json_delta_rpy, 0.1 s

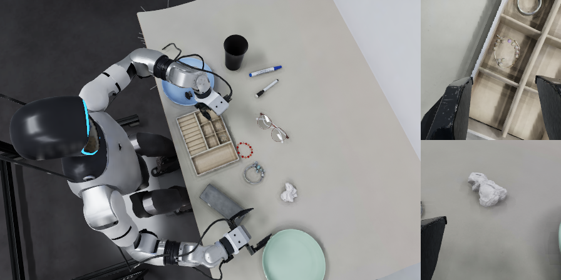R 373 -282 88, 94 29 -21, 32 -94 13, 83. L 336 91 67, 23 -38 -90, -87 -48 -2, 41. Camera 241 -213 913, 7 25 -97, 97 -26 0

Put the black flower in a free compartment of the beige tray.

{"left": {"position": {"x": -11.0, "y": 21.7, "z": 1.6}, "rotation": {"roll": 4.1, "pitch": 1.6, "yaw": -2.5}, "grip": 0.50}}
